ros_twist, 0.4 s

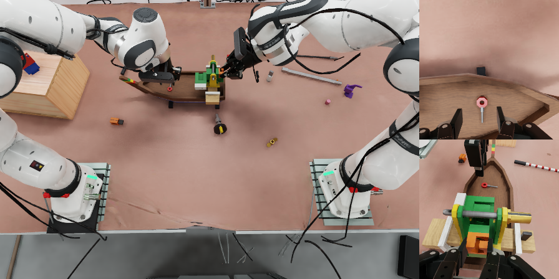R 412 -58 170, 1 71 -71, 100 -1 0, 29. L 395 174 134, 2 -2 -100, 10 99 -2, 50. Camera -225 8 1027, 37 -1 -93, -2 -100 0

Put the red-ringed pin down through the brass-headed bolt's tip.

right_twist: {linear: {x: 0.000, y: 0.000, z: 0.000}, angular: {x: 0.00, y: 0.00, z: 0.00}}
right_gripper: {position: 0.000}
left_twist: {linear: {x: -0.001, y: 0.000, z: -0.017}, angular: {x: 0.02, y: -0.01, z: -0.03}}
left_gripper: {position: 0.050}
